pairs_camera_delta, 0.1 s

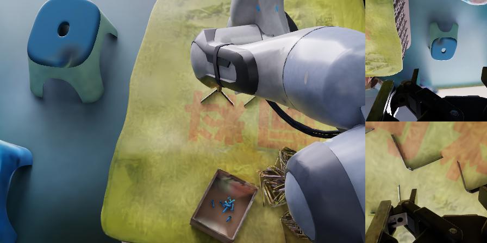R 126 -89 1063, -1 42 91, -95 29 -14, 87. L -337 -37 632, 4 -6 100, -100 -7 4, 88. Camera 950, 0 -43 -90

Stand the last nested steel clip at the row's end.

R: position x=+41 y=-30 z=+9 rotation rx=-0.9 ry=-8.3 rz=-20.0 grip=+1
